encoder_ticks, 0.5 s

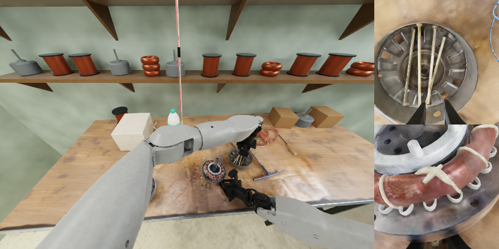R joints -20 -67 67 123 -68 -6 -21, 426 -132 13, 65 53 -55, 51 -84 -20, 21. L joints 77 -5 -92 -61 -22 -51 78, 573 -267 113, 2 0 -100, 48 88 1, 16. Torso joints -66. Base. Camera 155 62 672, 77 0 -64, 0 -100 0
1824,1289,2809,3444,1273,1977,1809,21,2921,1986,1004,1354,1795,1472,2933,16,-66,0,0,2048

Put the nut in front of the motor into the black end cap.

1824,1288,2809,3445,1277,1978,1811,0,2921,1986,1004,1354,1795,1472,2933,17,-66,0,0,2048
